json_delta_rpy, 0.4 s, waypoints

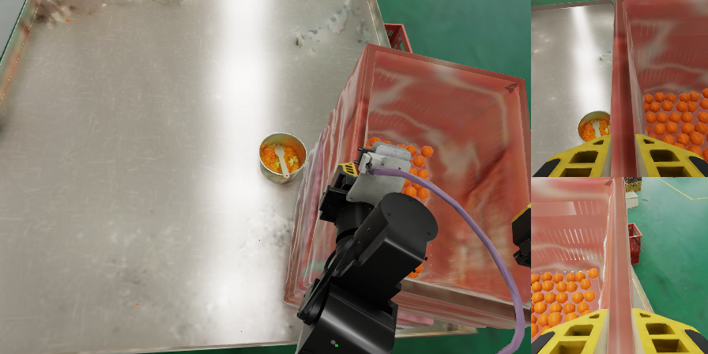R 288 -259 531, 91 -25 -34, -26 -96 2, 14. L 357 10 526, 91 -25 -34, -26 -97 1, 14. Camera 147 199 941, 43 -11 -89, -4 -99 10

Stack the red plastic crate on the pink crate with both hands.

{"right": {"position": {"x": 0.7, "y": 1.5, "z": 3.6}, "rotation": {"roll": -0.4, "pitch": -2.1, "yaw": -1.1}, "grip": 0.00}, "left": {"position": {"x": 7.5, "y": -0.3, "z": -0.9}, "rotation": {"roll": -1.1, "pitch": -1.7, "yaw": -0.6}, "grip": 0.00}}
